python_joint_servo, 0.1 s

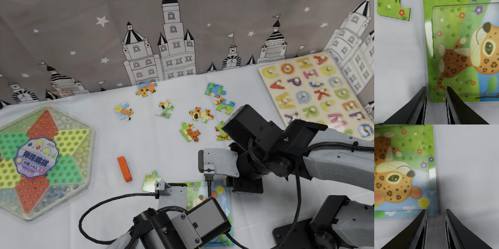R joints 35 70 31 -35 -14 -38, 162 -65 36, 9 36 -93, 97 -25 0, 26. L joints -73 63 30 -51 -12 -58, 81 81 34, 22 -4 -97, -24 -97 -2, 26. Camera 7 67 684, 43 -11 -90, -25 -97 0
right.servo_j([0.616, 1.220, 0.548, -0.604, -0.242, -0.667])
right.gripper.move(0.026)
left.servo_j([-1.275, 1.105, 0.527, -0.887, -0.204, -1.015])
left.gripper.move(0.026)

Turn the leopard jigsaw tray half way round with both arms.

right.servo_j([0.613, 1.221, 0.546, -0.599, -0.251, -0.661])
left.servo_j([-1.278, 1.099, 0.526, -0.879, -0.209, -1.015])
